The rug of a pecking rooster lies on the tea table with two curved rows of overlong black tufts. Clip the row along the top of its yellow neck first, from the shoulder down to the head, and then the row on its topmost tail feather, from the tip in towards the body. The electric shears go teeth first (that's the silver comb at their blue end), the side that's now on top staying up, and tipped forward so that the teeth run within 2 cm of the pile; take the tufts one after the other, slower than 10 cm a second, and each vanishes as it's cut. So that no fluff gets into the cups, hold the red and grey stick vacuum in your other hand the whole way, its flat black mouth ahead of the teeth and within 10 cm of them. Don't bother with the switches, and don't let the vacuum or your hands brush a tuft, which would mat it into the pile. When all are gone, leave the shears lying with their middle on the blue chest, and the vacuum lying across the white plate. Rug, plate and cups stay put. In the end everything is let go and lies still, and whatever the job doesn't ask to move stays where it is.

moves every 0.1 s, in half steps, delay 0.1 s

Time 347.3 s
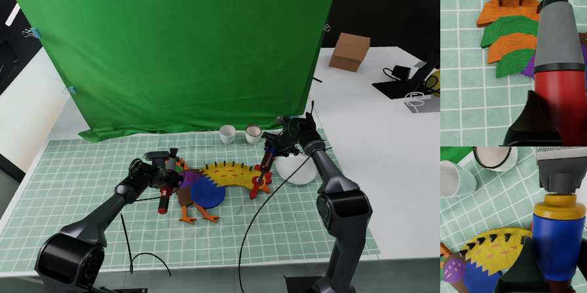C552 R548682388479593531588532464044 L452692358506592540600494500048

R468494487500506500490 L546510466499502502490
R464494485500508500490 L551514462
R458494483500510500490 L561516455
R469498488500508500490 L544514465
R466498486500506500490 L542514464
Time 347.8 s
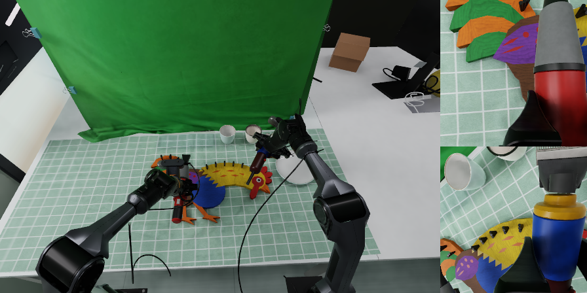C552 R539680384480593532585533458044 L465692350507592540600493499048

R463498484500506500490 L547516460499502504490
R458496483500510500490 L557518452
R469498488501508498490 L541516465
R466498486501508498490 L540518467
R461500485501508498490 L545524463498502506490
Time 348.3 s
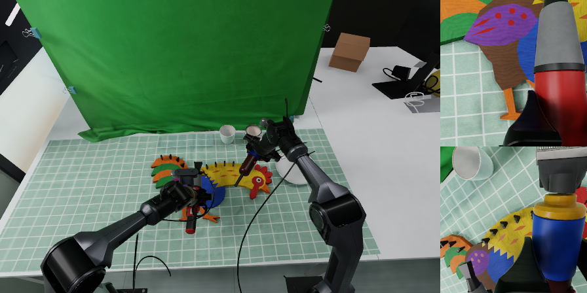C552 R531678380480593532582534454044 L477693342509591540600492498048

R457500482499510497490 L556528454498502506490
R469500488499506497490 L540526467498502506490
R466502486499506497490 L542524468500500507490
R461506483499506497490 L547526464500500507490
R456510479499510497490 L557526459503500507490
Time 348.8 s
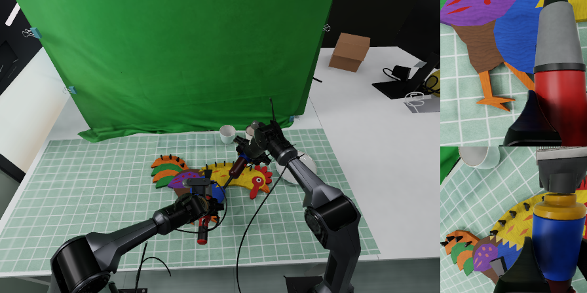C552 R522678377481593533580534450044 L487696334509592539600491497048

R467510484499508497490 L542522471501502506490
R463518484498508496490 L541522472504500505490
R457526482499508494490 L548524470504500505490
R452534481498510492490 L559526461505500506490
R465530488497506493490 L542522471504500508490
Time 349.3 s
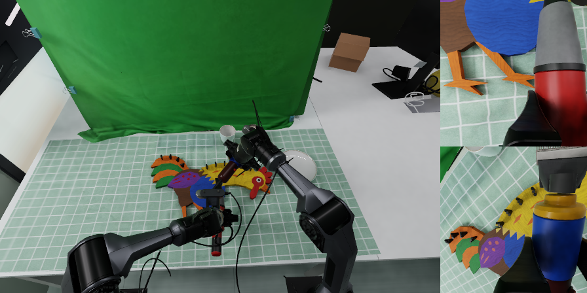C552 R513679372483593533577533445044 L499699326510591539600491497048

R461542490497506493490 L537522475505500506490
R458554488498508492490 L539524476507498507490
R451564486500512490490 L547526471507496507490
R447576485500510490490 L548530470509498508490
R450580485500508490490 L540528474510498507490
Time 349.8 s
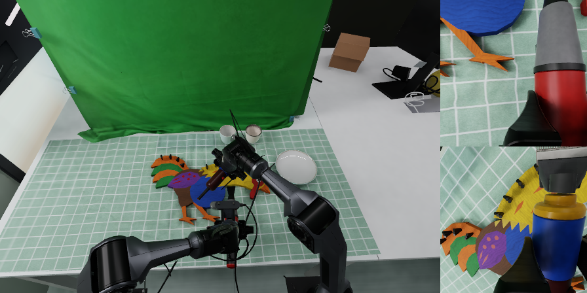C552 R503686367488594532574530440044 L510702319510591541599490498048

R459576489501506491490 L530528482510496507490
R475562495501504491490 L518522491509496508490
R485554497500504493490 L511524495509498508490
R491550499500502493490 L506524499509500508490
R494546501503500492490 L502524501507500507490
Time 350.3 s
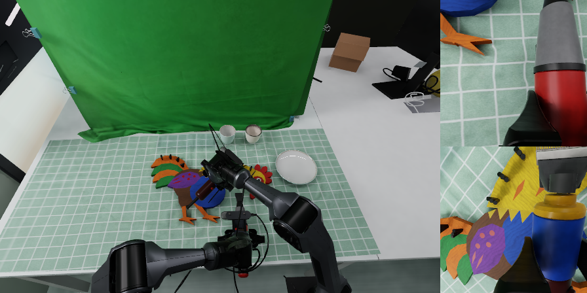C552 R495697363492595531572527436044 L518706314510590543599490499048

R497544501503500492490 L501524503507500507490
R497540501503500492490 L501520503507500507490
R500534500502498494490 L501516503507500505490
R503532502502498494490 L499518504507502505490
R505532503500498493490 L499520504505502506490
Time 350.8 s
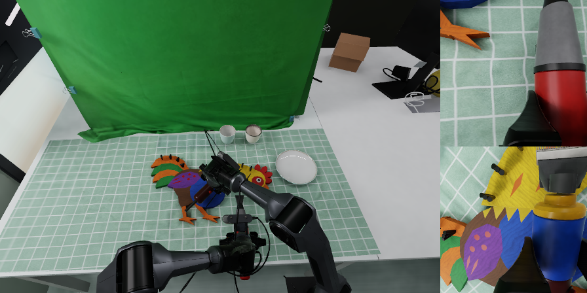C552 R493703362493595531571527435044 L518708313508589544600490501048

R507534505500498493490 L497526505505502506490
R507534505501498491490 L495528504505504506490
R507528505502498494490 L497520505505504506490
R507522505502498494490 L493518503504504508490
R508518503502498494490 L491516503504504508490
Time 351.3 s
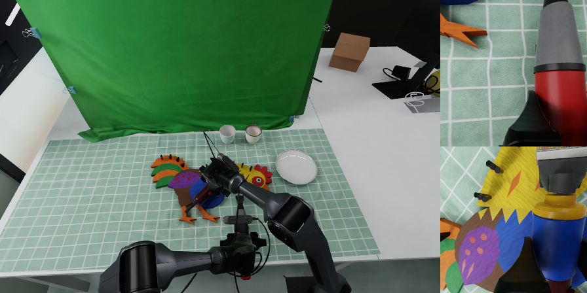C552 R493705362493595531571526435044 L519710313508589545599490501048

R508516503502498494490 L492514504504504508490
R508516503502498494490 L492514504504504508490
R508516503502498494490 L492512504504504508490
R505512503502498494490 L493510503505502506490
R503510502 L494508501
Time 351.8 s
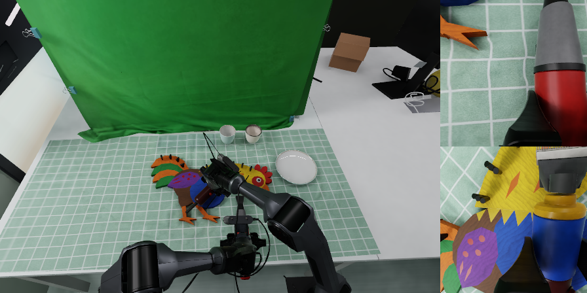C552 R494707362494595532572526436044 L519711314507589546600492500048

R502506501 L496504499
hold
hold
hold
R500502500500500500531 L497500501500500500527
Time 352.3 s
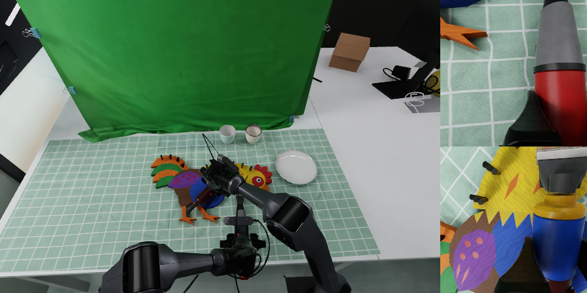C552 R494707363495595532572525436044 L519712314507588547600493499048

R500502500500500500531 L497500501500500500527
R500500500500500500527 L497500501499500502523
R505510493497500498507 L497506498497500501505
R507514490495500497500 L497506498
R507514493495500497500 L497506498
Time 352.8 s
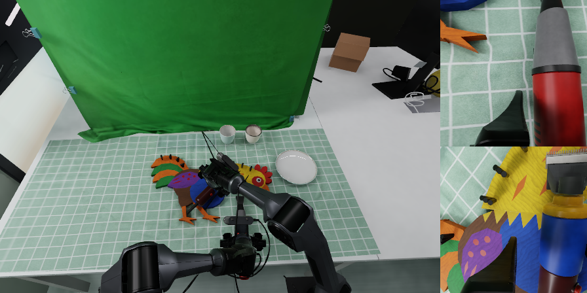C552 R493705364494594534572528437074 L519711314507588548600492499073

R507514493495500497500 L497506498
R510492485 L494486491
R512472479 L493466483
R540446477496496495500 L466442500498504503500
R566428478497492493500 L437428520497508505500
R579438477498488492500 L422438536497512508500
R584454480498488492500 L416456547498512510500
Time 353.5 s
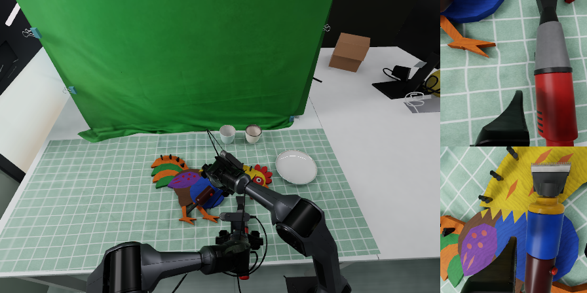C552 R498697360494594534575526439074 L514702314510588546599491495073

R581468481498488492500 L419472546498512510500
R554482486499492494500 L448484530499510509500
R552486475500490493500 L451488529499512509500
R559484463501486491500 L449490535500516510500
R568482457504484491500 L439490543500518510500
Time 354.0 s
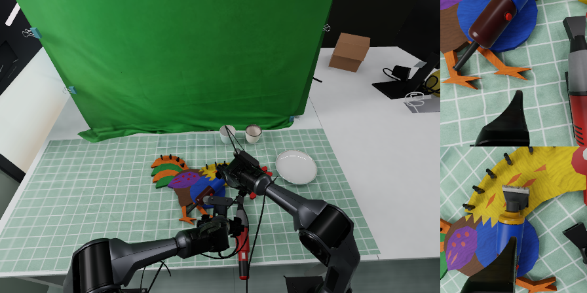C552 R512691355497594533580522444074 L500696323507589544599498488073

R563480451508480488500 L440492548501520516500
R556482444511478488500 L449496550501520516500
R549484437512478486500 L454498549502522518500
R530488457508482491500 L471500531501516513500
R525492454510482490500 L475498536501516513500
